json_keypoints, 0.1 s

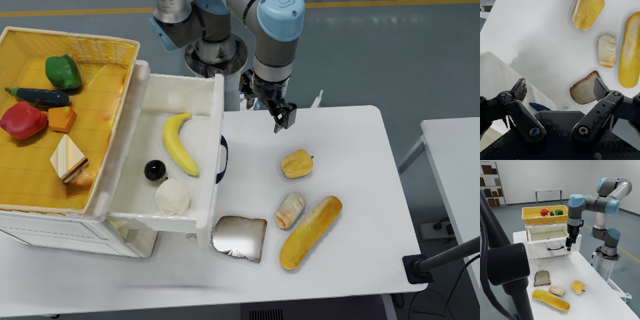R 384 345 289, 3 -3 -100, 36 93 -2, 88. Camera 832 501 967, -42 -21 -88, -43 90 0
{"arm": {"points": [380.4, 349.5, 409.1, 364.3, 295.2, 290.4, 403.2, 395.5, 288.0]}}

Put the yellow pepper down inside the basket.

{"arm": {"points": [354.0, 393.5, 354.2, 335.4, 340.5, 235.3, 376.9, 439.8, 233.2]}}
